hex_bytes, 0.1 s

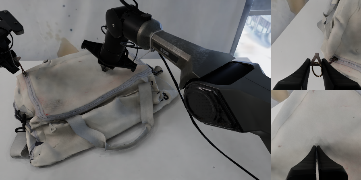R -98 317 509, -33 83 46, 90 42 -12, 0. L -368 278 484, -4 83 55, 70 42 -58, 22. Camera 449, -1 63 78, 100 1 0

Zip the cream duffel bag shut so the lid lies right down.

800800800800800800FFF8017FC8038008008009CB
